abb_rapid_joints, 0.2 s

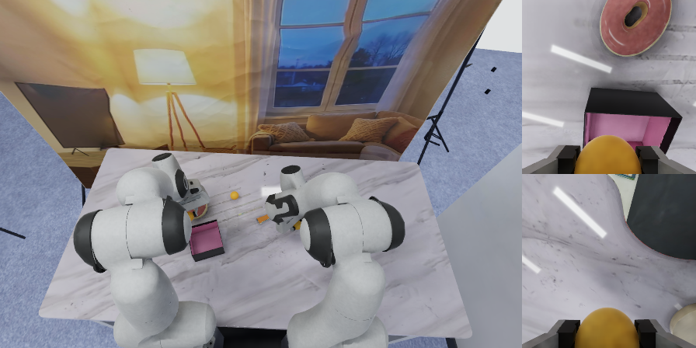R joints 2 17 9 -136 -13 132 18, 423 -157 97, -31 -19 -93, 74 -67 -11, 39. L joints 5 9 6 -139 -12 125 39, 410 275 146, -32 -23 -92, 45 -89 6, 39. Camera -106 -9 1217, 57 1 -82, 5 -100 2
T_ROB_R: MoveAbsJ [1.5,16.7,9.0,-136.5,-13.2,132.4,17.5], vmax, fine, tool0;
T_ROB_R: g_MoveTo 38.7;
T_ROB_L: MoveAbsJ [4.9,8.5,5.6,-138.5,-12.3,125.1,38.7], vmax, fine, tool0;
T_ROB_L: g_MoveTo 38.6;

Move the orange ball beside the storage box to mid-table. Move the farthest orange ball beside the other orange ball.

T_ROB_R: MoveAbsJ [-2.0,9.1,12.5,-146.4,-3.8,142.5,4.4], vmax, fine, tool0;
T_ROB_R: g_MoveTo 37.5;
T_ROB_L: MoveAbsJ [3.0,2.5,4.1,-144.0,-18.4,124.6,28.7], vmax, fine, tool0;
T_ROB_L: g_MoveTo 37.0;
